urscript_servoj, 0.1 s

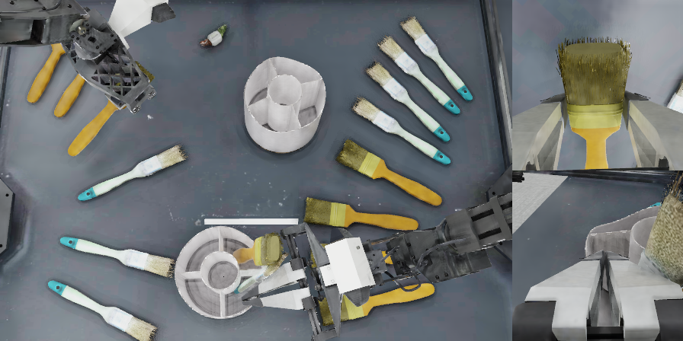R joints 13 23 47 0 -64 -1, -119 1 112, -26 96 -13, 97 26 0, 0. L joints 39 4 32 -3 50 -5, 196 200 75, -2 -9 -100, -69 -72 8, 37. Camera -148 -4 822, 28 0 -96, -1 -100 0
servoj([0.2197, 0.3993, 0.8257, -0.0059, -1.1144, -0.0125]) # right
rq_move(255) # right
servoj([0.6803, 0.0664, 0.5646, -0.0581, 0.8798, -0.0821]) # left
rq_move(103) # left

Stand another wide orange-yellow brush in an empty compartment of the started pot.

servoj([0.2174, 0.4307, 0.8484, -0.0080, -1.0882, -0.0091]) # right
servoj([0.5986, -0.0765, 0.6720, -0.0984, 0.8106, -0.0370]) # left
rq_move(255) # left
